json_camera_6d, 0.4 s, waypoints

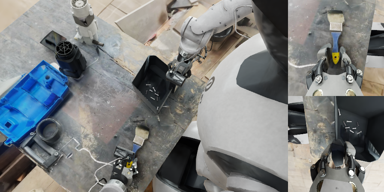R 129 -65 1002, -24 68 70, -86 -48 17, 39. L -53 253 939, 27 -41 87, 94 31 -15, 24. Camera 984, 0 -40 -92
{"right": {"position": [0.129, -0.065, 1.002], "rotation": [-0.453, 0.556, -0.696, -0.858, -0.484, 0.172], "gripper": 0.039}, "left": {"position": [-0.053, 0.253, 0.939], "rotation": [0.214, -0.858, -0.466, 0.938, 0.313, -0.146], "gripper": 0.024}}

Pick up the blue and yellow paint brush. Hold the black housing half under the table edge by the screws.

{"right": {"position": [0.130, -0.065, 1.004], "rotation": [-0.460, 0.560, -0.689, -0.855, -0.489, 0.174], "gripper": 0.074}, "left": {"position": [-0.053, 0.253, 0.939], "rotation": [0.215, -0.858, -0.467, 0.938, 0.314, -0.145], "gripper": 0.060}}
